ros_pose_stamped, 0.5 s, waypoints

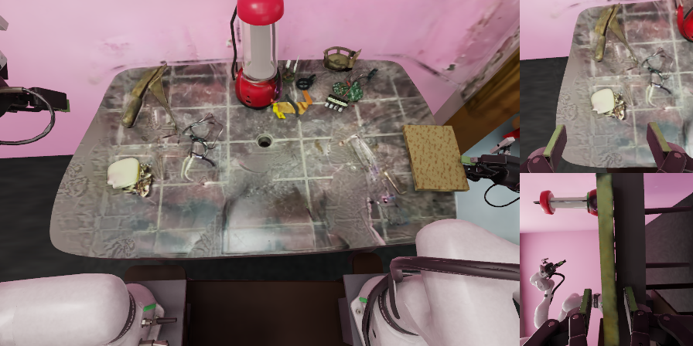R 394 -632 10, 29 96 1, 1 1 -100, 42. L 349 383 397, 50 1 -87, -1 -100 -1, 91. Camera -4 -10 849, 42 -1 -91, -3 -100 -1
right_pose: {position: {x: 0.3938, y: -0.6319, z: 0.0102}, orientation: {x: -0.696, y: 0.101, z: -0.106, w: 0.703}}
right_gripper: {position: 0.0417}
left_pose: {position: {x: 0.3494, y: 0.3831, z: 0.3973}, orientation: {x: -0.967, y: 0.008, z: -0.256, w: 0.005}}
left_gripper: {position: 0.0907}

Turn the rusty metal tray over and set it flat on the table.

right_pose: {position: {x: 0.3972, y: -0.6283, z: 0.0075}, orientation: {x: -0.699, y: 0.103, z: -0.104, w: 0.700}}
right_gripper: {position: 0.0000}
